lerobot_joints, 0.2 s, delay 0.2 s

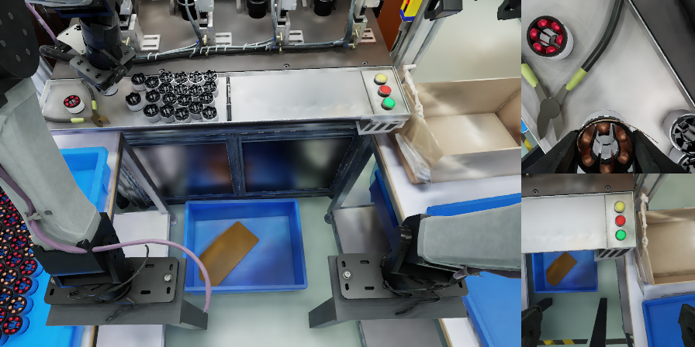R joints -13 74 91 -80 -6 -11, 272 -272 311, 46 1 -89, 0 -100 -1, 90. L joints 4 113 77 -44 -20 -54, 394 311 67, 15 35 -92, 86 -50 -5, 34. Camera -96 1 557, 48 -2 -88, -2 -100 1
{"right_j1.pos": -12.7, "right_j2.pos": 74.4, "right_j3.pos": 90.9, "right_j4.pos": -79.9, "right_j5.pos": -6.1, "right_j6.pos": -11.1, "right_grip.pos": 100, "left_j1.pos": 3.8, "left_j2.pos": 112.8, "left_j3.pos": 77.0, "left_j4.pos": -43.7, "left_j5.pos": -19.9, "left_j6.pos": -53.7, "left_grip.pos": 38}

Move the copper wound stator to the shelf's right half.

{"right_j1.pos": -12.7, "right_j2.pos": 74.4, "right_j3.pos": 90.9, "right_j4.pos": -79.9, "right_j5.pos": -6.1, "right_j6.pos": -11.1, "right_grip.pos": 100, "left_j1.pos": -15.2, "left_j2.pos": 110.9, "left_j3.pos": 76.8, "left_j4.pos": -39.8, "left_j5.pos": -18.0, "left_j6.pos": -45.6, "left_grip.pos": 22}
